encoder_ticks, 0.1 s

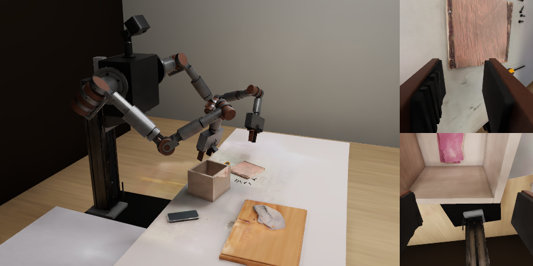R joints -43 92 69 -73 35 127 61, 393 -96 209, -31 8 -95, -26 -97 0, 68. L joints -115 -67 101 -89 -57 96 -8, 532 359 144, 0 -50 -86, -36 -81 47, 26. Camera 940 -1679 936, -32 88 -34, 94 34 0
1559,3096,2834,1222,2445,3489,2738,68,740,1289,3192,1033,1401,3138,1957,26

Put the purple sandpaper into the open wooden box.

1540,3003,2810,1074,2487,3522,2765,68,740,1289,3192,1033,1401,3138,1957,26
